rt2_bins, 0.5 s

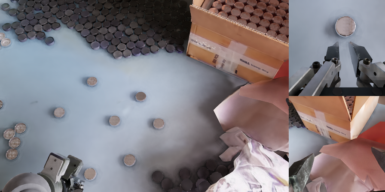R 532 -321 265, 77 24 -60, 30 -96 0, 88. L 281 229 39, 35 -11 -93, -28 -96 1, 16. Camera 114 13 957, 46 8 -89, 17 -99 0

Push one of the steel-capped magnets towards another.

0 128 128 128 128 128 128 0 127 122 119 134 144 129 211
